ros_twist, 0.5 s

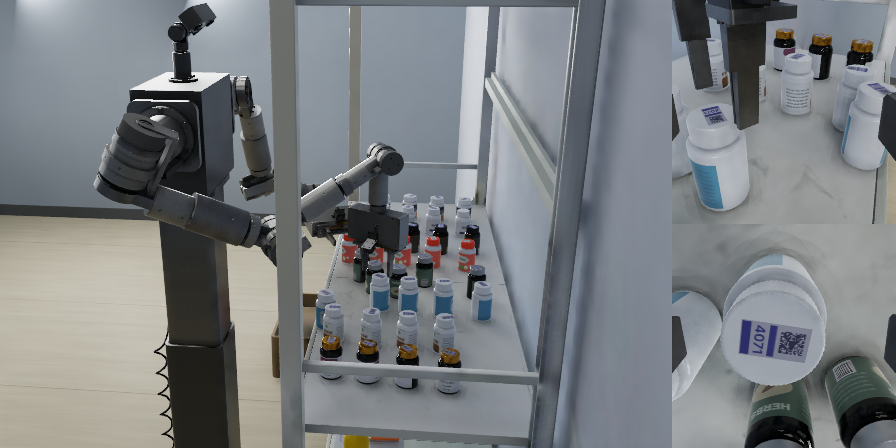R 485 -48 117, 0 1 -100, -87 49 0, 67. L 401 35 158, 38 -91 -13, -92 -39 0, 67. Camera 558 -1776 867, -10 93 -34, 99 10 0

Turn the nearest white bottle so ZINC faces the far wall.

right_twist: {linear: {x: -0.004, y: 0.006, z: 0.002}, angular: {x: 0.01, y: 0.00, z: 0.58}}
right_gripper: {position: 0.066}
left_twist: {linear: {x: 0.000, y: 0.000, z: 0.000}, angular: {x: 0.00, y: 0.00, z: 0.00}}
left_gripper: {position: 0.068}
